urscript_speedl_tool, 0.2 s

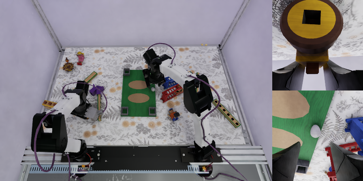R 93 879 554, -8 96 26, 97 1 26, 58. L -363 903 404, -29 95 8, -26 0 -96, 31. Camera 944, -1 86 51, 100 1 0

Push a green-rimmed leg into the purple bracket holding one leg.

speedl(in_tool([-0.007, 0.005, 0.045, 0.00, -0.01, 0.00]), a=5) # right
rq_move(90) # right
speedl(in_tool([0.000, 0.000, 0.000, 0.00, 0.00, 0.00]), a=5) # left
rq_move(255) # left
